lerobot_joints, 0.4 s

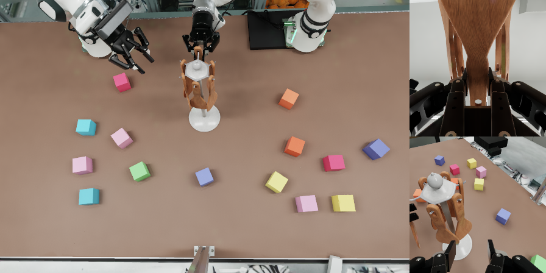R joints -98 40 138 -149 -35 160 5, 391 -160 419, 39 59 -70, 85 -52 4, 49. L joints 19 -70 -90 -134 44 153 59, 319 5 352, 100 -8 -1, 8 100 4, 27. Camera 849 48 1079, -31 -3 -95, 0 100 -3
{"right_j1.pos": -98.5, "right_j2.pos": 40.1, "right_j3.pos": 137.5, "right_j4.pos": -149.3, "right_j5.pos": -35.3, "right_j6.pos": 160.0, "right_j7.pos": 5.2, "right_grip.pos": 55, "left_j1.pos": 19.4, "left_j2.pos": -70.3, "left_j3.pos": -90.5, "left_j4.pos": -134.2, "left_j5.pos": 44.1, "left_j6.pos": 153.5, "left_j7.pos": 59.2, "left_grip.pos": 30}

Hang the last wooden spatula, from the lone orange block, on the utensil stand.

{"right_j1.pos": -98.5, "right_j2.pos": 40.1, "right_j3.pos": 137.5, "right_j4.pos": -149.3, "right_j5.pos": -35.3, "right_j6.pos": 160.0, "right_j7.pos": 5.2, "right_grip.pos": 54, "left_j1.pos": 20.9, "left_j2.pos": -70.2, "left_j3.pos": -90.1, "left_j4.pos": -134.6, "left_j5.pos": 45.2, "left_j6.pos": 155.9, "left_j7.pos": 60.0, "left_grip.pos": 0}
